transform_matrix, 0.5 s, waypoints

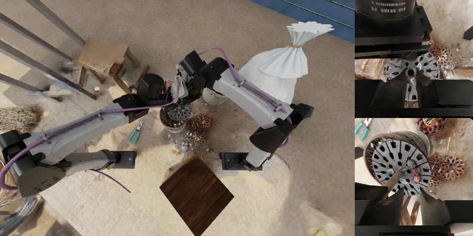R 313 -36 376, 8 35 -93, 49 -83 -27, 30. L 292 3 404, 26 -81 -53, -95 -31 0, 15. Camera 97 12 884, 24 0 -97, 1 -100 0
right matrix: 0.871 0.485 0.082 0.313 0.431 -0.832 0.351 -0.036 0.238 -0.270 -0.933 0.376; gripper: 0.030
left matrix: 0.157 -0.952 0.262 0.292 -0.502 -0.305 -0.809 0.003 0.851 -0.005 -0.526 0.404; gripper: 0.015

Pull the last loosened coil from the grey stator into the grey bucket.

right matrix: 0.870 0.486 0.084 0.313 0.432 -0.833 0.347 -0.037 0.238 -0.266 -0.934 0.342
left matrix: 0.156 -0.953 0.259 0.291 -0.511 -0.302 -0.805 0.005 0.845 -0.007 -0.534 0.399; gripper: 0.000
